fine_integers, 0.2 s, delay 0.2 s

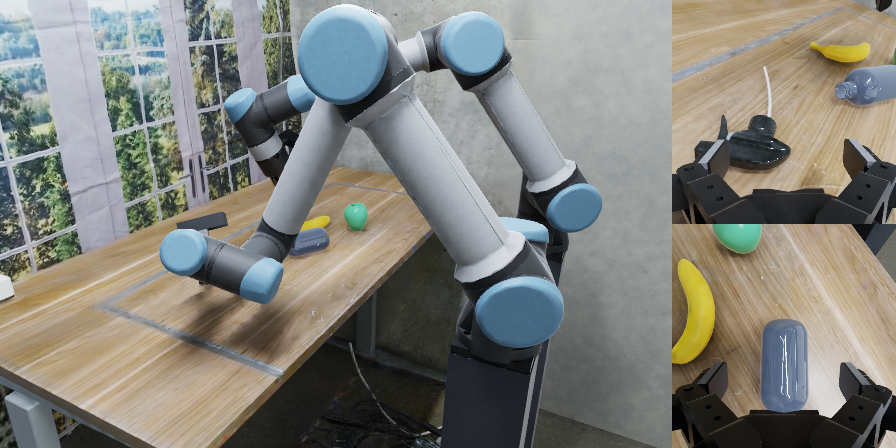R 532 80 141, -24 -41 -88, -87 50 0, 85. L 561 319 72, 36 -80 -47, -82 -51 24, 85. Camera -115 1097 541, 44 -82 -36, -88 -47 0
53188,8026,14147,13501,-23325,3361,8466,56145,31936,7169,20322,-9489,10168,8464

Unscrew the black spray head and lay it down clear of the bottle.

53188,8026,14146,13497,-23313,3358,8479,55755,32624,9546,20304,-9506,10206,8500
